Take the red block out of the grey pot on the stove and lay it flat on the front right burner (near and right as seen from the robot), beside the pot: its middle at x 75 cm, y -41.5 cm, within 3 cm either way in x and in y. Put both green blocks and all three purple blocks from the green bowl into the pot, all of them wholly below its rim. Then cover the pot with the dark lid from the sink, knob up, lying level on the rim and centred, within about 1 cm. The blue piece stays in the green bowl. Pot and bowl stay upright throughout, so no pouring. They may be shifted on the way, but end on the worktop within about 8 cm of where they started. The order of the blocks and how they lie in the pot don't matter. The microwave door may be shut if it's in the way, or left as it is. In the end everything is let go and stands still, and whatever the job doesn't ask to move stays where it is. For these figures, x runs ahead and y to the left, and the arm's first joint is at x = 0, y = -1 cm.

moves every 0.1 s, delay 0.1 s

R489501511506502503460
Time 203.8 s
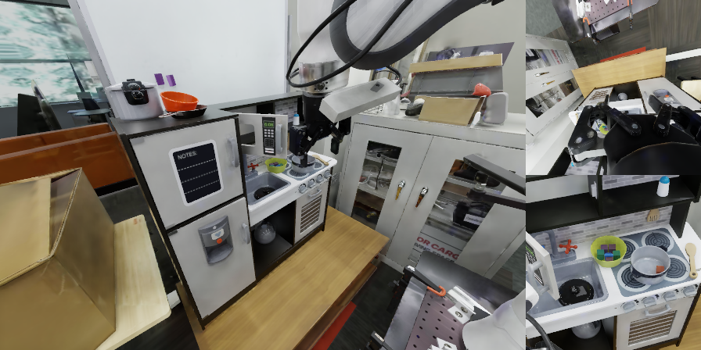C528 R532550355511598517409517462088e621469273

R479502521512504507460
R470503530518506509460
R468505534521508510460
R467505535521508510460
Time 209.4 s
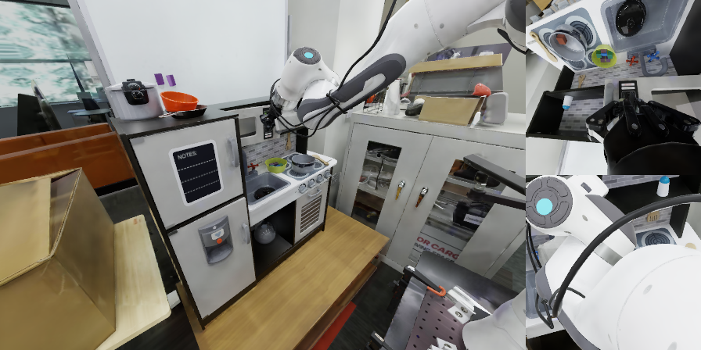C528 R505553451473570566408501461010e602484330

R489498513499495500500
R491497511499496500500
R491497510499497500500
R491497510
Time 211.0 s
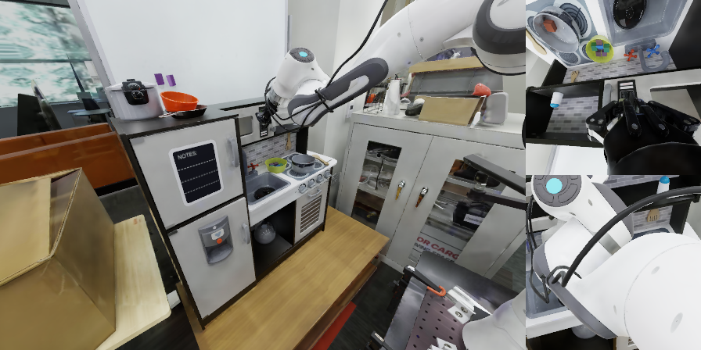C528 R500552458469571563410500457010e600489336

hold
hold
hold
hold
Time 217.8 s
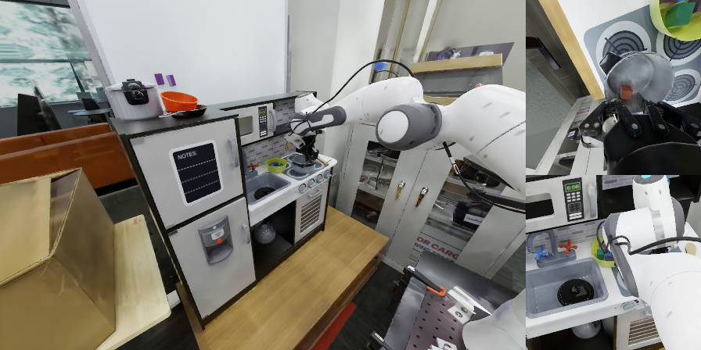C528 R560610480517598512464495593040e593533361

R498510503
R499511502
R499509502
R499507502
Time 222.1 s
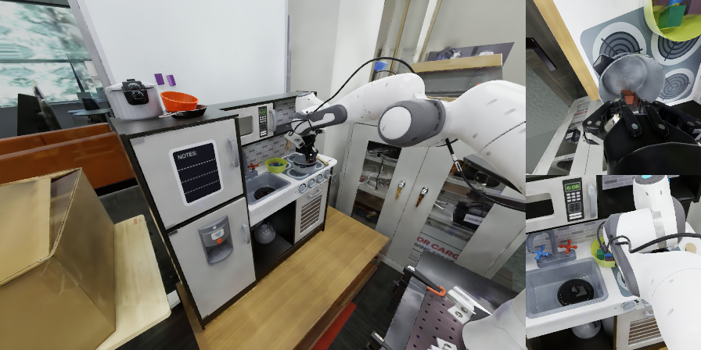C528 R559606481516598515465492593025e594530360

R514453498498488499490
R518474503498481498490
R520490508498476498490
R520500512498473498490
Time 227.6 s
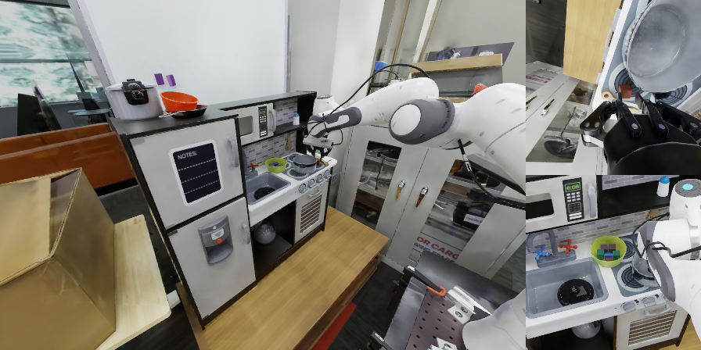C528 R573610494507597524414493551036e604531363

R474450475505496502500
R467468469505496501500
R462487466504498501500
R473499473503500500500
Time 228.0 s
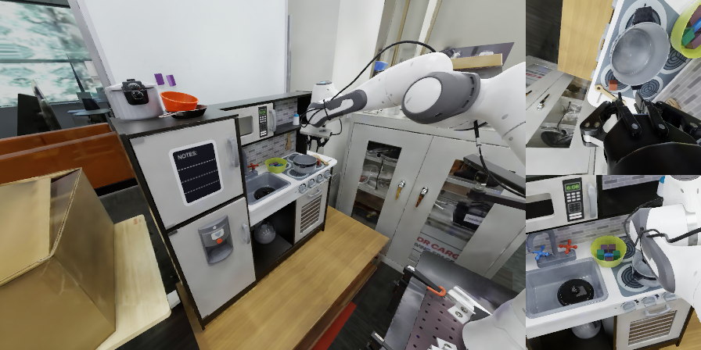C528 R564596490502596529412488545036e604519359

R472502475504500500500
R471500477505500501500
R466498476505500501500
R475496480504501501500
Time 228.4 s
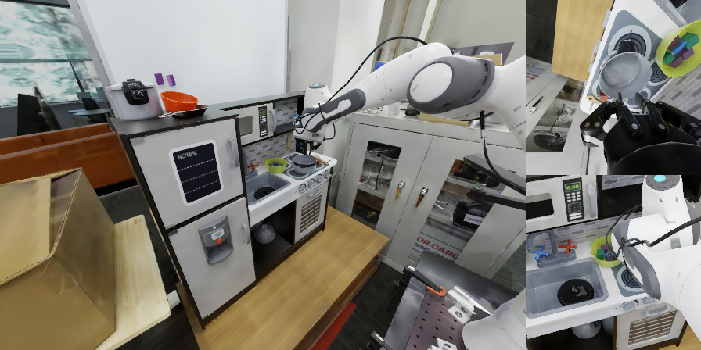C528 R553597484500595532410486542036e602513356

R473494480505502501500
R471494481505502501500
R469495480506501501500
R475495483505501501500
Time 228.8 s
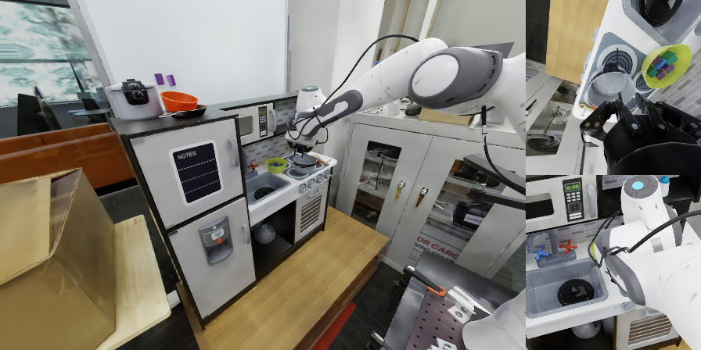C528 R542597479498593535409483539036e599510353

R480499488505502501481
R485502493505502501481
R488503497505502501484
R490504498504502501493
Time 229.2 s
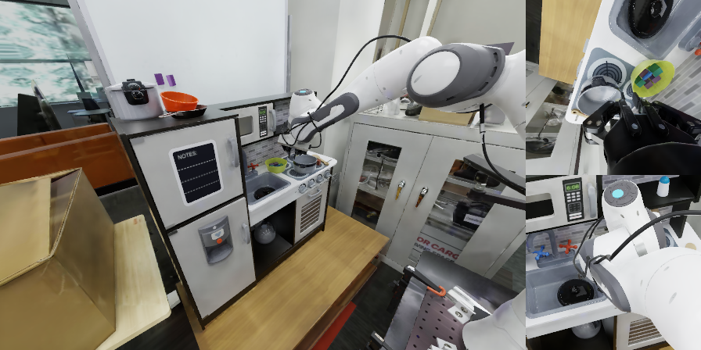C528 R533599475496592539409481536017e596508352

R491503500504503501500
R492502501504503501500
R493502502503503501500
R493503503503502501500
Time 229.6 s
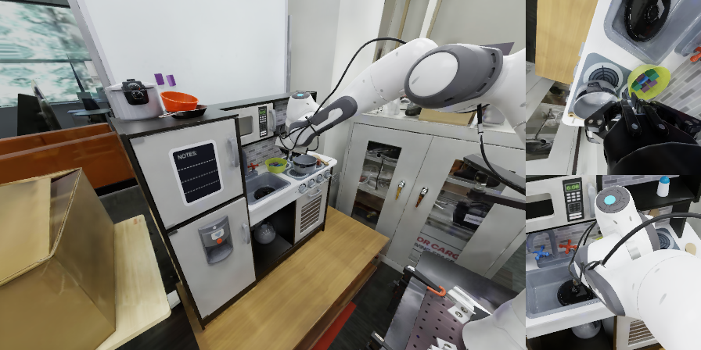C528 R530600473496591540409480535018e595509351

R493504503503502501500
R493504504504502501500
R495503504503503501500
R497501504503503501500
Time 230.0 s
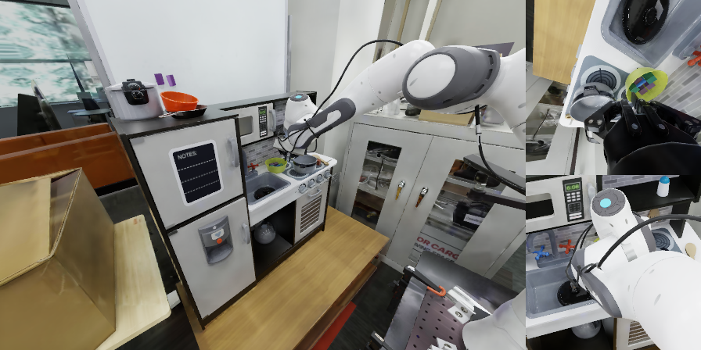C528 R528601473495591541408480534018e594509351

R499499505502503501500
R500498506502503501500
R500498506502503501500
R500498506502503501500
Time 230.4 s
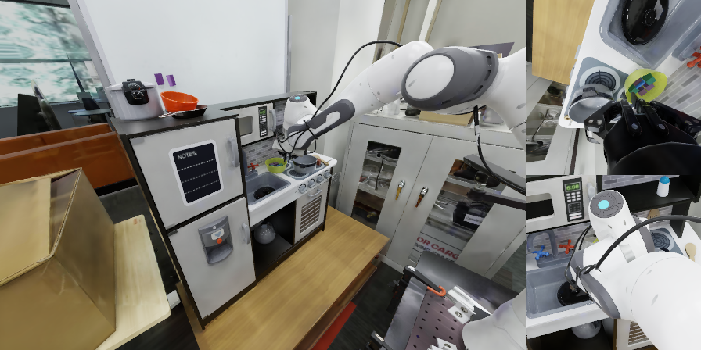C528 R528602473495591541408479534018e593509351

R500499505502503501500
R499499503
R498499502
R499499501
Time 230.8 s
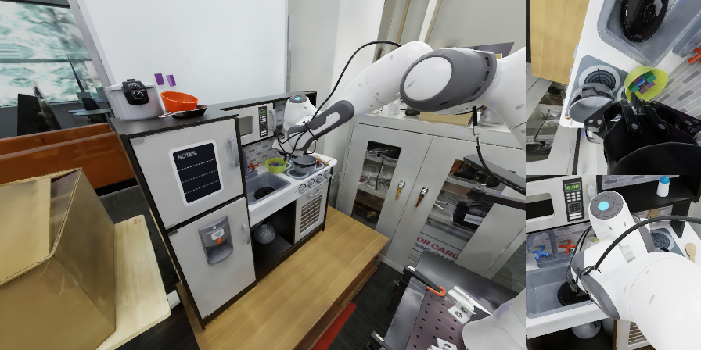C528 R528601474495590543409478536018e593509351

hold
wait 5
R499507504498496501500
R499512508496493501500
R499512508496493502500
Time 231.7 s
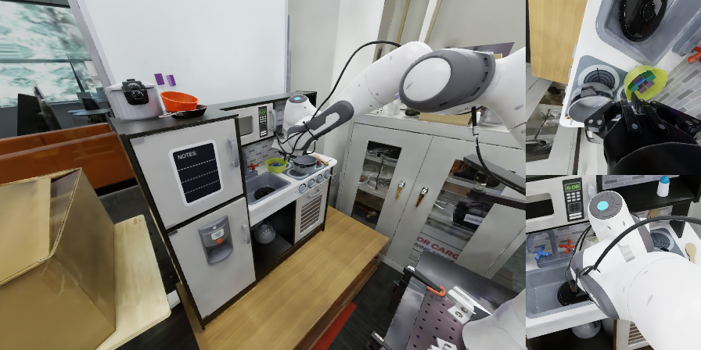C528 R528602474495590543409478536018e593510351

R499514509496495502500
R498514507497496502500
R496511504497497501500
R494510502497497501500
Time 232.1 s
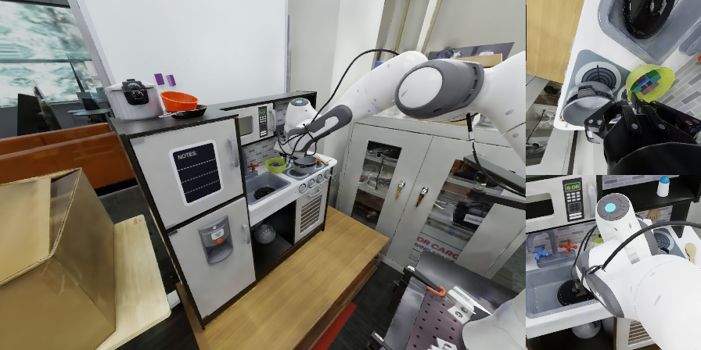C528 R529606477494591542408478533018e593514354

R494509502497497501500
R495508502498498501500
R496509501498498501500
R496509501498498501500
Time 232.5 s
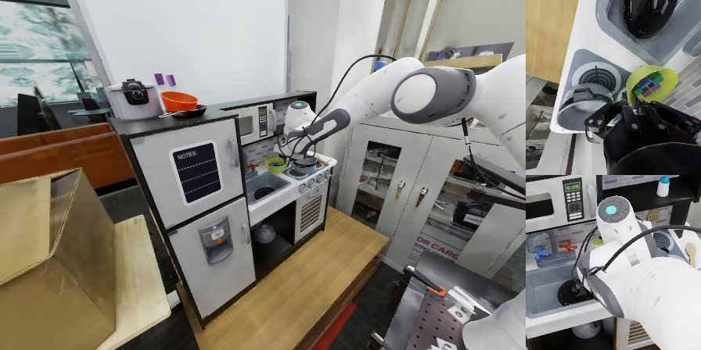C528 R528609478493591542408478533018e593517355

R496507501498498501500
R496504501498498501500
R496502500498498501500
R496500499498497501500
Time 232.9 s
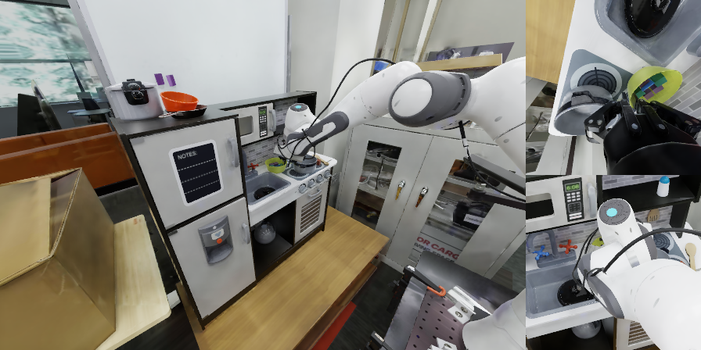C528 R528610479493591541408478533018e593519356

R496500498498497501500
R496500498498497501500
R497500498
R499501498
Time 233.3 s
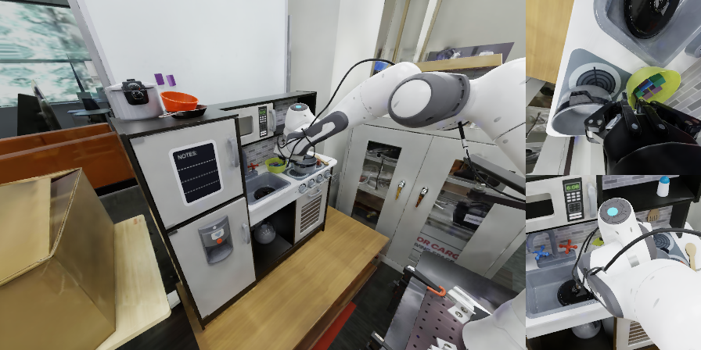C528 R527610479492591541408478532018e593519356

hold
R502501499
R502500499
hold
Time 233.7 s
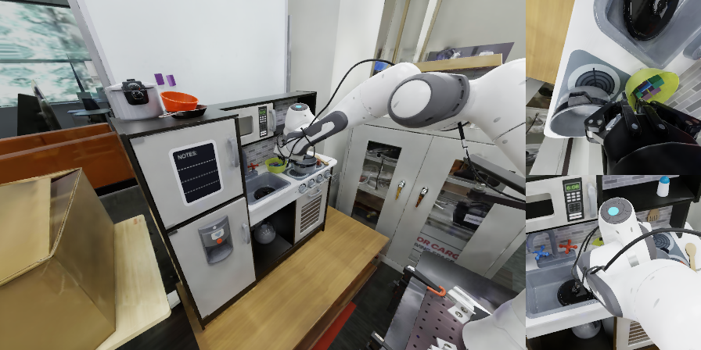C528 R527611479491591540408478531018e593519356

hold
hold
hold
hold
R500499500500501500483
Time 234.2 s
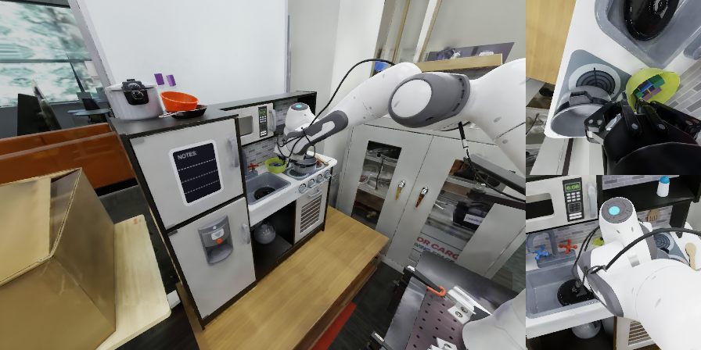C528 R527611479491591540408478531018e593519356

R500499500500501500483
R500499500500501500485
R500500500500501500494
hold
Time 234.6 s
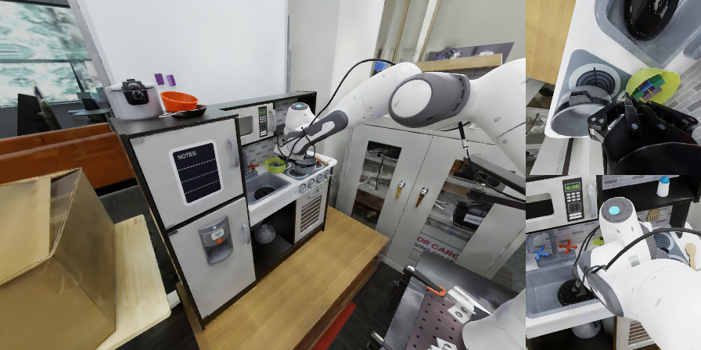C528 R527610479491591540408478531004e593519356

hold
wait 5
R502496495500503500497
R503493491500507499497
R506492482500513499497
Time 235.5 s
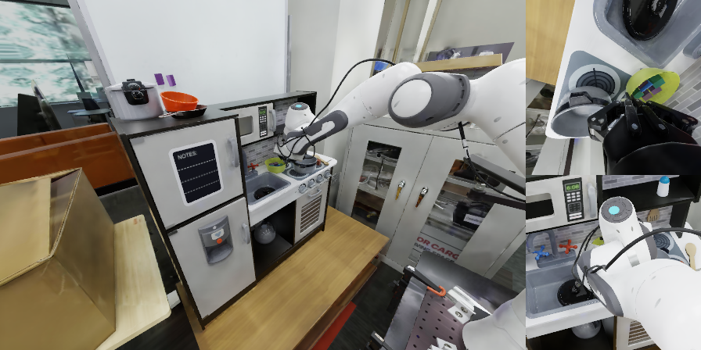C528 R527610478491592539408477533004e592519356

R509492473501518498497
R512492466501522498497
R515492462501523498497
R517492462501523497497
